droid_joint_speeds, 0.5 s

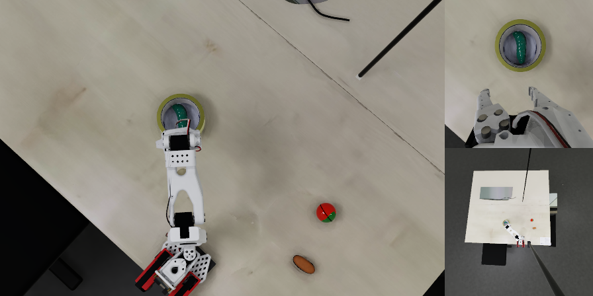R joints -47 0 -11 91 97, 144 163 120, 11 12 -99, 78 -63 1, 51. Camera 36 -53 1476, 11 11 -99, 69 -72 0

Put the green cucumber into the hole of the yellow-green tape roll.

[0.00, -0.21, 0.15, 0.02, 0.01, 0.52]
